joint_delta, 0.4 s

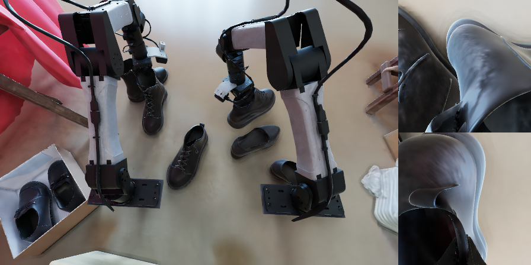R joints 23 142 108 -69 10 -106, 391 -111 130, -12 -25 -96, 75 61 -25, 5. L joints 3 146 126 -71 -1 75, 487 280 166, -1 2 -100, -95 -31 0, 8. Camera -73 9 705, 46 6 -89, 5 -100 -4

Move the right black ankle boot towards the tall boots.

R503483516450505504495 L507490488464517504492
